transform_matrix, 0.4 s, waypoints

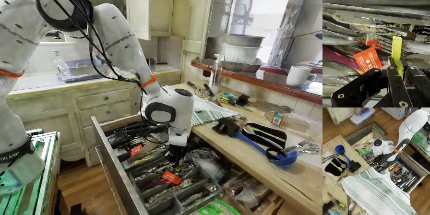R 569 -170 -129, -2 -3 -100, 99 14 -3, 11. Camera 273 -598 417, 40 80 -45, 90 -43 4
matrix: -0.141 0.990 -0.024 0.569 0.990 0.141 -0.026 -0.170 -0.022 -0.028 -0.999 -0.129; gripper: 0.011

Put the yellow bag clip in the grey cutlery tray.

matrix: -0.146 0.989 0.001 0.580 0.989 0.146 -0.002 -0.171 -0.002 0.001 -1.000 -0.141; gripper: 0.000
